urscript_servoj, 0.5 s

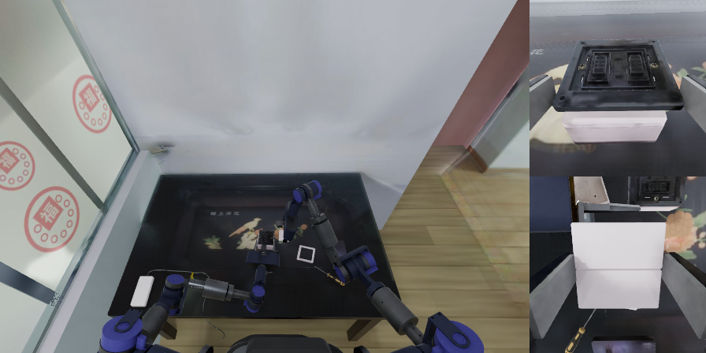R joints 161 -97 -96 -56 15 121 -53, 545 -40 215, 1 14 -99, 100 -8 0, 59. L joints 42 80 3 -85 20 86 -104, 570 59 78, 92 -8 -37, -9 -100 0, 84. Camera -83 25 1316, 67 3 -74, 1 -100 -3
servoj([2.8081, -1.6957, -1.6822, -0.9769, 0.2608, 2.1117, -0.9174]) # right
rq_move(89) # right
servoj([0.7335, 1.3962, 0.0603, -1.4771, 0.3472, 1.4956, -1.8210]) # left
rq_move(17) # left

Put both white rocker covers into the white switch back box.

servoj([2.8064, -1.6957, -1.6820, -0.9820, 0.2608, 2.1141, -0.9176]) # right
rq_move(127) # right
servoj([0.7339, 1.3978, 0.0611, -1.4637, 0.3464, 1.4898, -1.8232]) # left
rq_move(61) # left
